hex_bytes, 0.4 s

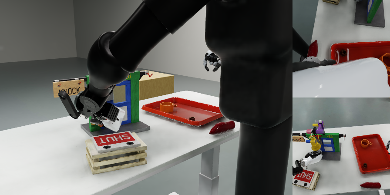R 269 176 1114, -49 76 -42, -65 0 76, 22, tips -29 107 192, -37 160 215, -42 112 160, -63 117 152, -84 123 145. L -170 345 928, -67 44 61, 74 46 48, 14, tips 23 123 188, 24 175 198, 32 129 148, 54 134 141, 75 138 136. Camera 391, 0 25 97, 100 0 0

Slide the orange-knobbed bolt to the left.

800800800800800800B7C8008008008008008008008008008008008008008008007DE7C1809800800800FFF800800800800800800800800800800800800800800800
